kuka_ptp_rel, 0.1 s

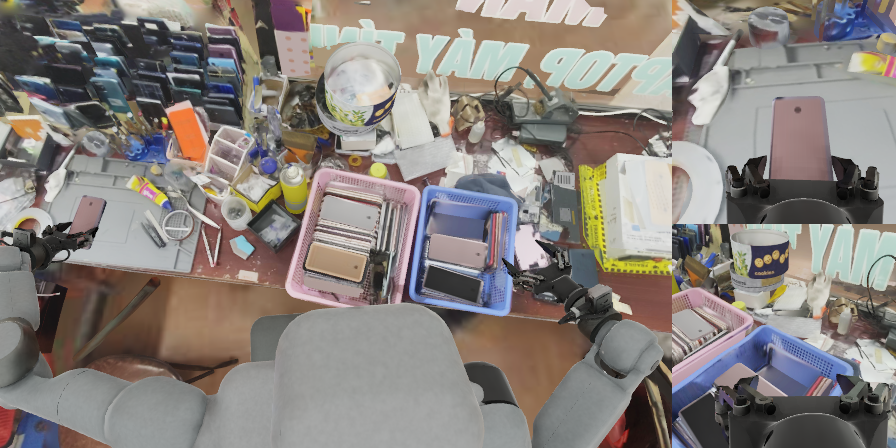R joints 84 -74 -86 117 3 -29 -79, 303 -445 226, 75 31 -58, 40 -92 2, 89. L joints 16 -26 52 -34 -67 2 40, 505 649 15, 60 -17 -78, -27 -96 0, 75. Camera 60 -12 1322, 29 -2 -96, -7 -100 0

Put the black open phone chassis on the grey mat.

L: PTP_REL {A1 -0.52, A2 1.32, A3 -0.06, A4 -2.11, A5 0.17, A6 1.04, A7 -0.34}
L: GRIP(75.3)
